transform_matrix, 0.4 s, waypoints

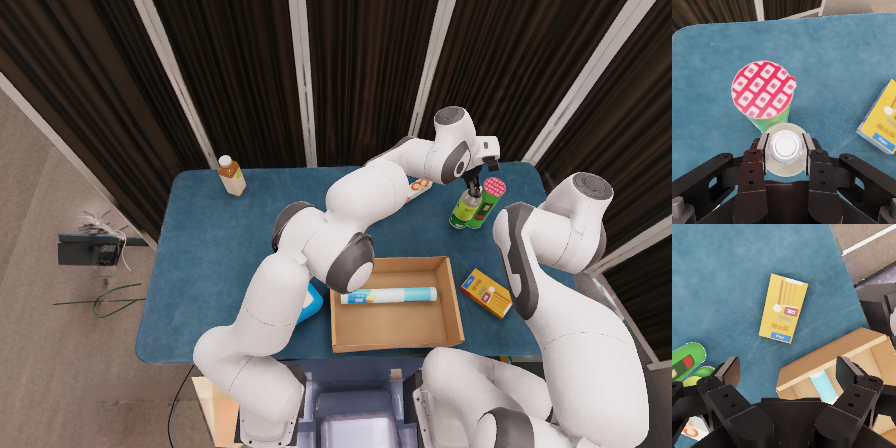R 311 -387 302, 0 0 -100, -91 41 0, 85. L 559 -333 238, -3 -46 -89, -100 3 2, 29. Camera -93 49 1205, 47 3 -88, 5 -100 -1
right matrix: -0.405 -0.914 0.001 0.311 -0.914 0.405 -0.001 -0.387 0.000 -0.002 -1.000 0.302; gripper: 0.085
left matrix: -0.016 -1.000 -0.026 0.559 -0.887 0.026 -0.462 -0.333 0.462 0.015 -0.887 0.238; gripper: 0.029

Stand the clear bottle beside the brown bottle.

right matrix: -0.405 -0.914 0.001 0.311 -0.914 0.405 -0.001 -0.387 0.000 -0.001 -1.000 0.302
left matrix: -0.018 -1.000 -0.017 0.559 -0.883 0.024 -0.468 -0.333 0.469 0.007 -0.883 0.248; gripper: 0.000
